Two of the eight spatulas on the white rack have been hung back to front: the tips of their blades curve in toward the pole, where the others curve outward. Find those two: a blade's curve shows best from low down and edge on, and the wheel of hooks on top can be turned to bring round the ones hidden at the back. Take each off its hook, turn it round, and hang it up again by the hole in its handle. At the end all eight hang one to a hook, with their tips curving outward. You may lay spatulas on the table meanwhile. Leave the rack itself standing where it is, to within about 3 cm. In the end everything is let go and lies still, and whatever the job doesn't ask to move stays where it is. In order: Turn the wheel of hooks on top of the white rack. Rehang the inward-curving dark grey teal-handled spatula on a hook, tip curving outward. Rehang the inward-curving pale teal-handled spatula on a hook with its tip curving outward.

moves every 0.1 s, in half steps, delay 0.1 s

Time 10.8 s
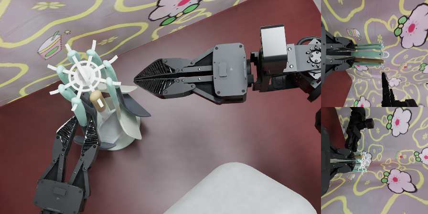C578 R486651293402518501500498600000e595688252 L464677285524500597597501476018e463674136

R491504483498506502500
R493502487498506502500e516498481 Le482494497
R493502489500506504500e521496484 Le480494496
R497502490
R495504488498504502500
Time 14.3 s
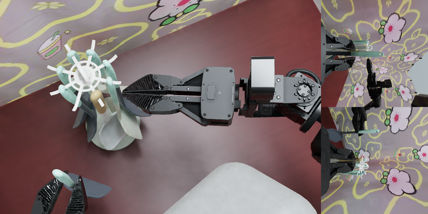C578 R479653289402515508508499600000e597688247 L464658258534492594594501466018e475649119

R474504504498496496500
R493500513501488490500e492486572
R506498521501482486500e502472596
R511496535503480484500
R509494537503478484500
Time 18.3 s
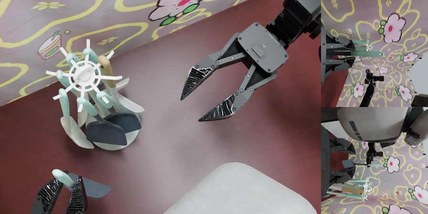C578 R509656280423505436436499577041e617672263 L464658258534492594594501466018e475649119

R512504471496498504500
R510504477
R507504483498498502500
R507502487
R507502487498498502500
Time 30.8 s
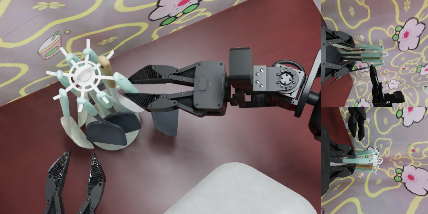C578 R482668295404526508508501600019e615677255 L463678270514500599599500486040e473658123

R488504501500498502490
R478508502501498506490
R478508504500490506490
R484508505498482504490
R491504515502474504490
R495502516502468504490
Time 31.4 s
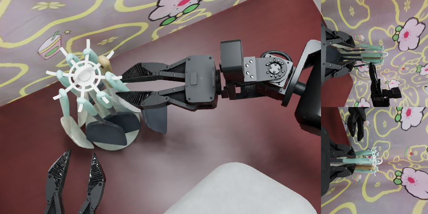C578 R477668296402520495495500600019e612677260 L463678270514500599599500486040e473658123

R496504522500468502490
R494502522500468504490
R494502522500466504490
R492502519500466504490
R490500519500468504490
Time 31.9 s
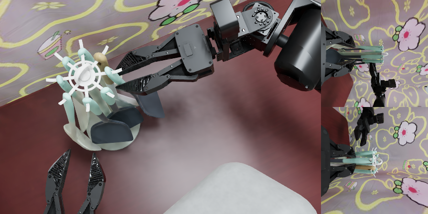C578 R477669299408517464464500593019e605674273 L463678270514500599599500486040e473658123

R491500515498472502490
R493498513498480502490
R491500511500484502490
R491502507500484502490
R491502507500482502490
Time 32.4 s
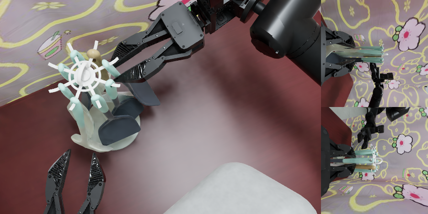C578 R475669301417514447446500584019e595673282 L463678270514500599599500486040e473658123

R491502507500484502490
R494502505498492502490
hold
hold
hold
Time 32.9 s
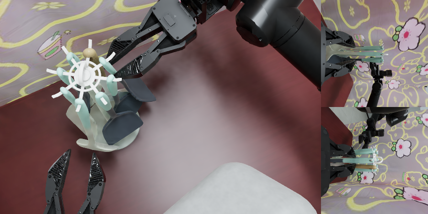C578 R474670302420513441441500580019e590672285 L463678270514500599599500486040e472659124

hold
R500498498500500500514 L504498526502498502500
R500498500500500500513 L506496551501496506500
R500498500500500500512 L510488553e461546531
R500500500500500500505 L508488545e454536526
R517498513 L513494537502504500493
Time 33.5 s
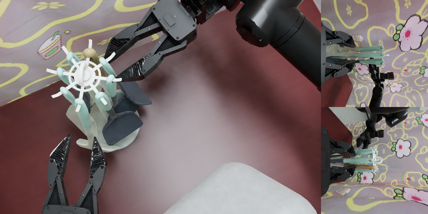C578 R474670302420513441440500580030e591672285 L464678279512501599599503488040e469665128

R532496525 L509496535502502500493
R548490532502506498500 L504498522500500500461
R556484527502512498500 L501498508500500500464e479506506
R558478505500522498486 L502496502502500500474e478498500
R554478482500530496486 L504496500502502500481
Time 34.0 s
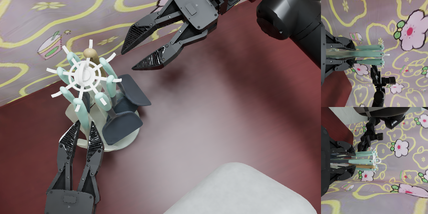C578 R485666307416513448447500585028e600670281 L465678283512501599599503488019e465669132

R547476466502534496480 L504496500500502498481
R539476461502534496486e585494419 L502496502500500500481
R524476458500534496485e565498421 L502496502
R509472459500536496491
R492474455502532496500
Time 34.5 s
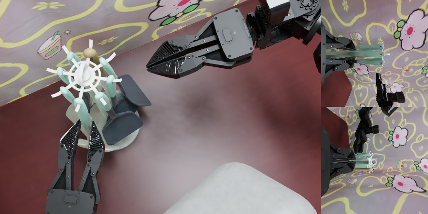C578 R492658300404516478478501597000e618669266 L465678283512501599599503488019e463669132

R481478458502526498500
R481482466500520498500
R484486475500516498500
R486486479502512500500 Le488498499
R487490483502510500500 Le488498499
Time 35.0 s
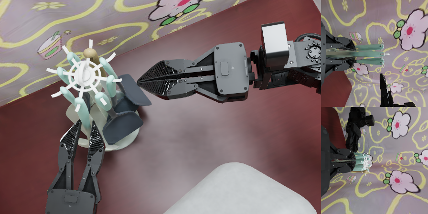C578 R487654293402518496496500600000e620671259 L465678283512501599599503488019e463669132

R489494487500508498500
R491494487500506498500
R493492489502506500500
R493494491502506500500
R493498489500506500500
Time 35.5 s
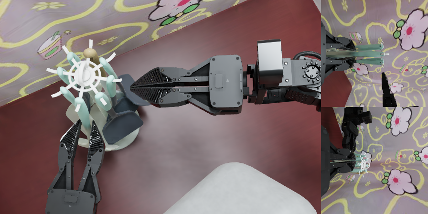C578 R485652291402518503503499600000e619672258 L465677283512501599599503488019e462669132

R493496489
R495496492500502500500e507490509
Re509488509
hold
hold
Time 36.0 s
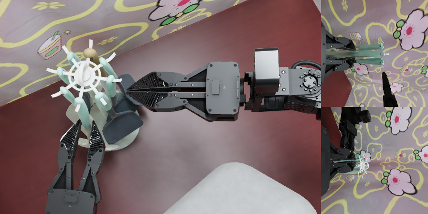C578 R484652289402518505505500600000e619672259 L465677283512501599599503488019e463668131

hold
L499494488502502496490e507490491
L500478458505506492490e529464468
L495462421505508492490e553430444
L492446399506510495490e566400433
L495446393504512500490e565386439
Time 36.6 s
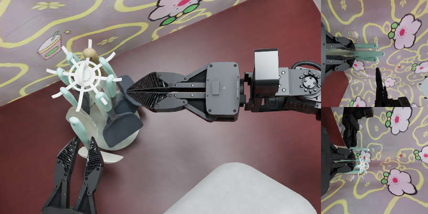C578 R484652289402518505505499600000e619672259 L466668270520494598598498480019e469658124

L498456405500510504490e554390454
L499472436498506506490e536420473
L498492472e515462489
L499502494
hold
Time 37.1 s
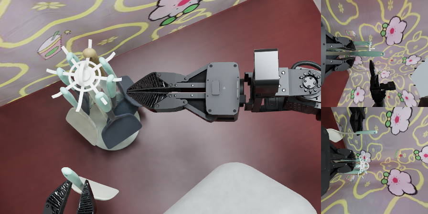C578 R484652289402518505505499600000e618672260 L466662256525494597597501475019e478642117

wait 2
R478506502
R455510504
R461508505498496498500
R473502506498494496500
R493498515501488492500
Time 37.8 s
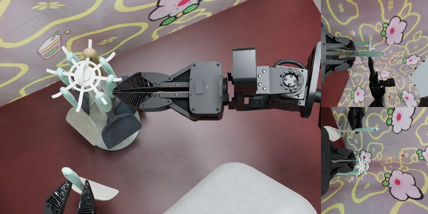C578 R477654290402521503503500600000e613673267 L466662256525494597597501475019e478642117

R502496520501482490500
R507496531501480486500
R505498533501478486500
R503496534503478492500
R501498534502478496500
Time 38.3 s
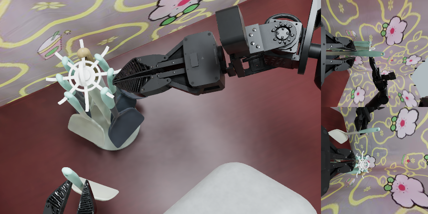C578 R478654295406530484483500599000e609666280 L466662256525494597597501475019e478642117

R497500532500476498500
R493500532500478500500
R489500531500478500500
R488500527500476500500
R484500527500478498500
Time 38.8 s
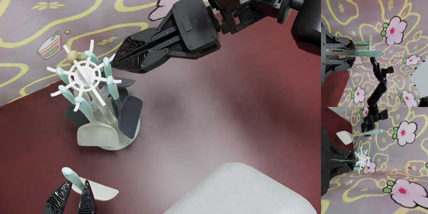C578 R477654302412531464462499592000e604660289 L466662256525494597597501475019e478642117

R482502525500478496500
R478500520502478494500
R476500520505478492500
R477500516507486493500
R477502514507496491500
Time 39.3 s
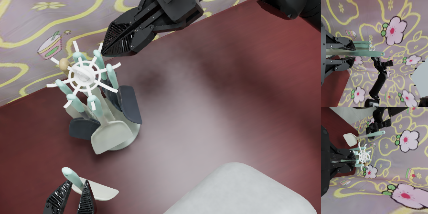C578 R472655307422537450446499584000e593655298 L466662256525494597597501475019e478642117

R481502508505498490500
R483500507505498492500
R497490508
R509478509
R531468509498500504514
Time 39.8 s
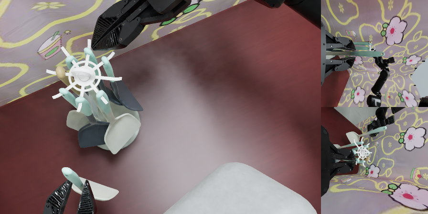C578 R471653308424543451445500584000e590652301 L466662256525494597597501475019e478642117

R549464508495498508508
R564486501493496511523
R569506494489496513518
R571520488487496513514e554538454
R547514492491496507506e531528468
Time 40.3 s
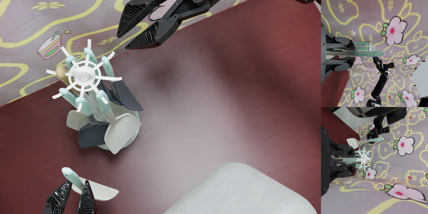C578 R486650308422532446443499582023e600653296 L466662256525494597597501475019e478642117

R544514484491498507518
R555512470491496513517
R559518467489496513513
R552518456489496511505
R547516446491496511500
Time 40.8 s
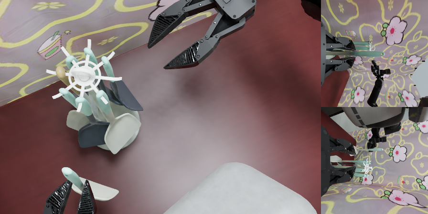C578 R498653301422520441440500580040e611659285 L466662256525494597597501475019e478642117

R545516446491496509500
R539516441489496509500
R533514437491496509500e531522440
R529514436491496509500e527522440
R522508456493498507500
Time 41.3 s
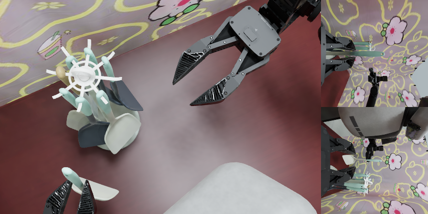C578 R507655285423509437437499577041e621661272 L466662256525494597597501475019e478642117

R519508463494498503500
R517506465496498504500
R515506467496498506500
R512504473
R512502477498498504500
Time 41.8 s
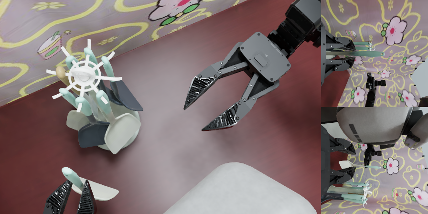C578 R510657277424504436436500576041e625663264 L466662256525494597597501475019e478642117

R509502483
R507502487
R507502487498500502500e500510482
R507502489e500510482
R505502488498500502500
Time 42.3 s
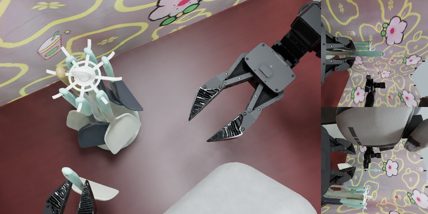C578 R512657274424501435435500576041e626663260 L466662256525494597597501475019e478642117

R505502490
R505502492498498502500
R504500496
hold
hold
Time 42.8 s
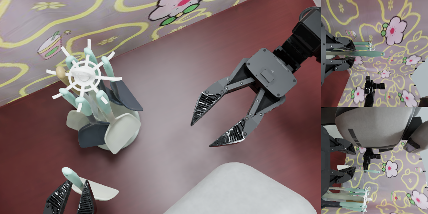C578 R513657272424500435435500576041e627664259 L466662256525494597597501475019e477644118

hold
L510502503500504498490e500510504
L535508515504514494490e495538514
L568514530509528493490e486576529
L599516540511542491490e476602546
L619510540513550491490e471612562
L626506535513554493490e466608571
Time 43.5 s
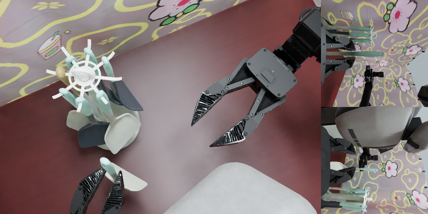C578 R513657272424500435435500576041e627664259 L486666262551487585585497448019e474659125

L618502524510552497490e466594573
L595500514510544499490e469572564
L560498505506528500490e478544542
L524502504502510500490e491516517
L504500500
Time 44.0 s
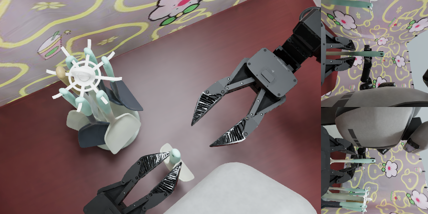C578 R513657272424500435435500576041e626664259 L506666265574482564565500424019e468675137

hold
hold
hold
R481502482
R466502469
R467500467
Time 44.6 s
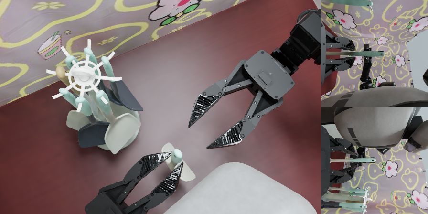C578 R510658269424500435435500576041e626665258 L506666265574481564565500424019e468675138

R474500474
R476500478502500500500
R479500482
R487500487
R489500489
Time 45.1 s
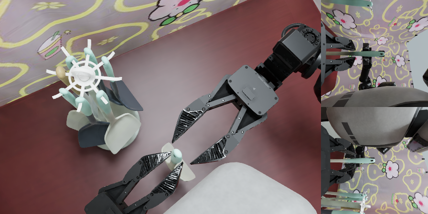C578 R505658265424500435435500576041e624667259 L506666265574481564565500424019e468675138

R489500491
R489500491
R489500491
R491500491
R491498491
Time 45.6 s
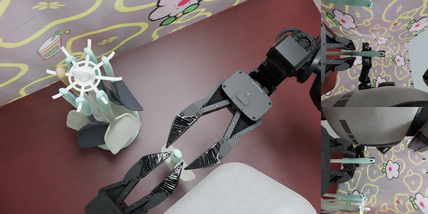C578 R502658263424500435435500576041e623668259 L506666265574481564565500424019e468675138

R493500493e492510497
R496500496502500500460e492508495
R498498498502500502460
R500500498500500500469
R500500498500500500482
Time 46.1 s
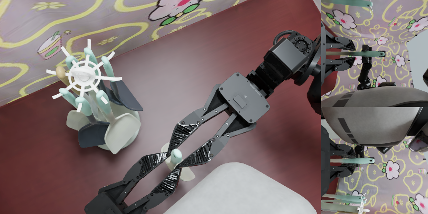C578 R502658262424500435435499576019e622669258 L506666265574481564565500424019e468675138

R500500498500500500482
R500500500500500500482
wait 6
L500500502500500500523
L500500502500500500523
L500500500500500502520
L502500500500500502509
hold
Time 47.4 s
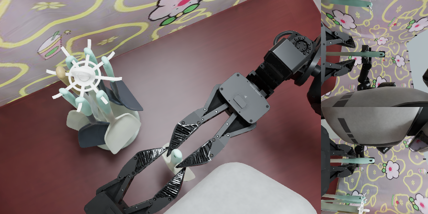C578 R502658262424500435435499576019e622669258 L506666265574481565566500425039e468675138

hold
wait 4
R517500517
R535500535500502498490
R522506548502516494490 Le470498498
R502510546503524492490 Le464496497
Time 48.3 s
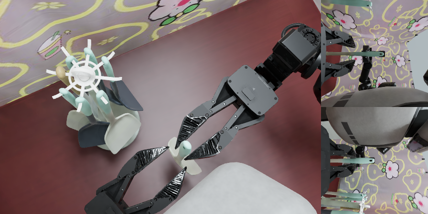C578 R505658268421502438438499579019e624667257 L506666265574482565566500425040e467675138

R484510543503532490490
R474512544503536488490
R473512538505536488490
R473510540505536488490e504504470
R473508538503536488490e500510474 Le482498500
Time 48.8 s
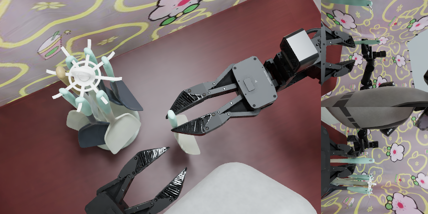C578 R499661280407512466466502594019e628665252 L506666265574482564565500424040e463674137

R473506540505538488490 Le480498500
R475508536505534490490
R480504528503528492490
R482504523502522494490
R489498509502510498490
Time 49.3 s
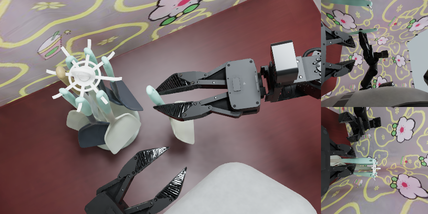C578 R493663289402521494494501600019e627667249 L506666265574482564566500424040e461674137

R491500509502510498490
R491502515502512496490
R491500509502510496490
R491498509502510498490
R491498507500508498490
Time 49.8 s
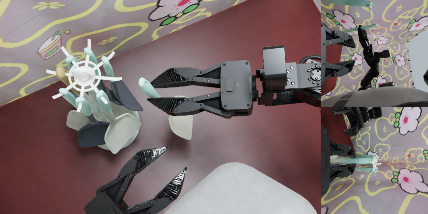C578 R491664292403524503503500600019e626668251 L506666265574482564566500424040e461674137

R493500507500508498490e501494512
R493498509502508498490e503492512
R494500505502506498490
R496500502
hold
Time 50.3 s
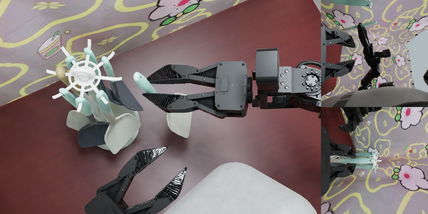C578 R490664294404526509509499600019e625668252 L506666265574482564566500424040e461674137

hold
hold
L490508503498494500500e504496494
L461528509490478501500e522478476
L423558512480460504500e544456453
L390584499471444510500e561432439
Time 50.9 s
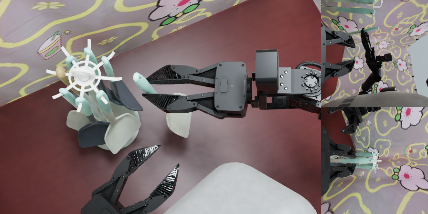C578 R490664294404526509509499600019e625668252 L498672267564487576576496435040e466669132

L367602477465438515500e568412433
L364606449460440517500e567400439
L369596431462446521500e560400451
L396576427468458519500e547412464
L436546447479474514500e528442480
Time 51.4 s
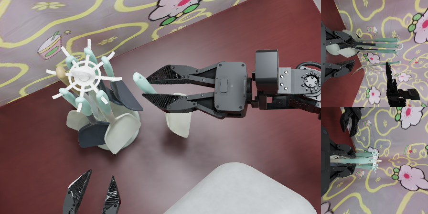C578 R490664294404526509509499600019e625668252 L466695257519520596598498481040e479651120

L474518474492490505500e513474491
L495502494
hold
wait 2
R488502501498502500490
R478506500
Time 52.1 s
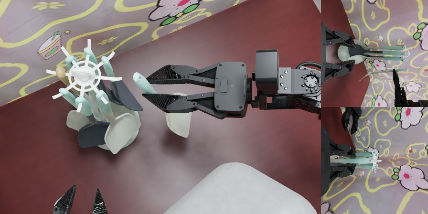C578 R489665294404526510510499599019e625669253 L463697254514524596599500486040e481645118

R482502497
R490504501
R490506503
R488508505
R488506503
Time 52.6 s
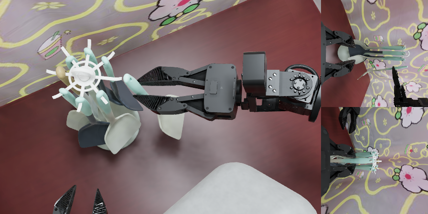C578 R485666294404525510510500600019e622670255 L463698254514524596599500486040e481645118

R494504503e503492514
R494504503e503492514
R492506503
R492504503
R494504503
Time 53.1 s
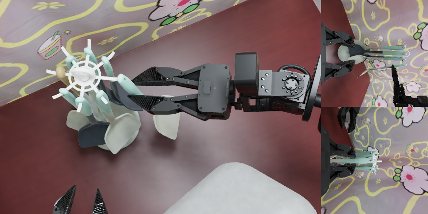C578 R483667294404525509510500600019e621670258 L463698254514524596599500486040e481645118

R492506503
R492506503
R496504504
Re505492506
Re506492504
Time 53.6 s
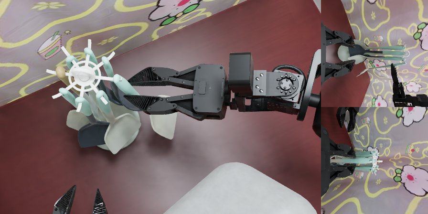C578 R482667294404525510510500599019e620671258 L463698254514524596599500486040e481645118

hold
hold
hold
R490506503500502506490
R478510504499502512490
R472518498497500516490
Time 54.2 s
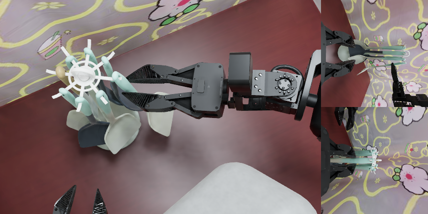C578 R480668296403521511511500599019e620672257 L463698254514524596599500486040e481645118

R472516498498500520490
R484516497499500510514
R496514496498500502513
R500502498500500500511
R500504498498500500505
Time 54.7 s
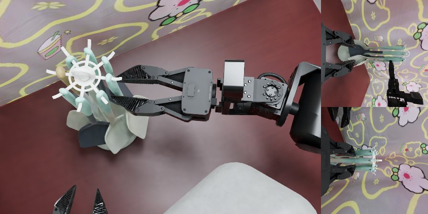C578 R476669295401512511511500599030e618675253 L463698254514524596599500486040e481645118

hold
hold
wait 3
R522498498
R545494496
R561502491502504498508
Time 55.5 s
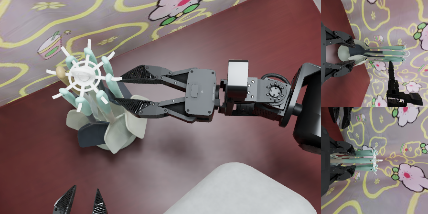C578 R480669295401512511511502599031e621673249 L463698254514524596599500486040e481645118

R567516488502508496508
R547518488500506496506
R539532487498510496520
R537538485500514498518
R536542483498516496514
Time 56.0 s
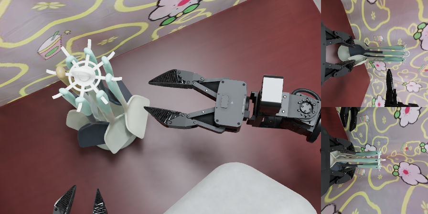C578 R492674292403514520520500598051e631664238 L463698254514524596599500486040e481645118

R521524490498510498505
R515516491498506500519
R516518495500508498518
R518522496500508496514
R515516493500506498506
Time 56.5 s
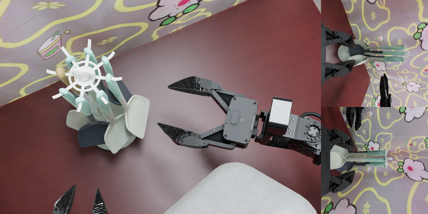C578 R497681290405517527528500596072e633660228 L463698254514524596599500486040e481645118

R510510495500506500500
R508510497
R508510497500504500500
R508510497
R506508497500504498500
